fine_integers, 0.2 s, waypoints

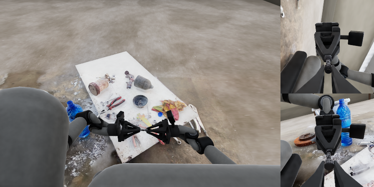R 398 14 188, 0 100 0, 98 0 -21, 14. L 400 67 189, 1 -100 0, 17 0 99, 11. Base. Camera 64 58 767, 71 0 -71, 1 -100 1
39752,1397,18842,-13039,-10446,-10545,1351,40015,6681,18855,15639,1387,-1291,1059,0,0,0

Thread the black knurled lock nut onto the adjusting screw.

39764,1402,18856,-13020,-10453,-10563,0,39733,6089,18747,15662,1347,-1405,0,-2,5,5
